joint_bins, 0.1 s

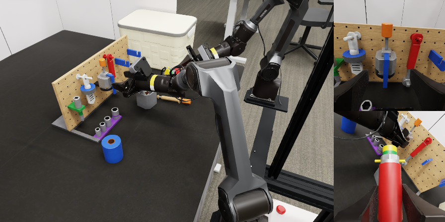R joints 11 83 -17 -37 -40 -18, 311 -172 144, 75 51 -41, 66 -54 52, 38. L joints -48 130 -82 -64 -52 38, 483 -20 157, 98 -7 -18, -6 -100 6, 69. Camera 50 620 639, 29 -71 -64, -93 -38 1

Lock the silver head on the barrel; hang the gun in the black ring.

128 128 128 128 128 128 0 128 128 128 128 129 128 178
